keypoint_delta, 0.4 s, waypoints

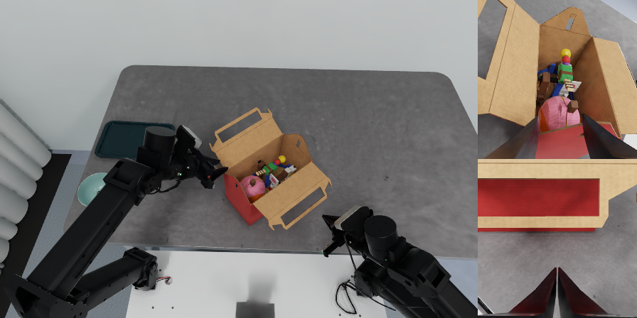R 230 753 277, -49 56 67, 81 0 59, 0. L -54 637 377, 77 53 36, 56 -29 -78, 35. Camera 872, -1 85 53, 100 1 0

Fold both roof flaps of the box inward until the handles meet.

R500500500 L444544498516438518537423509
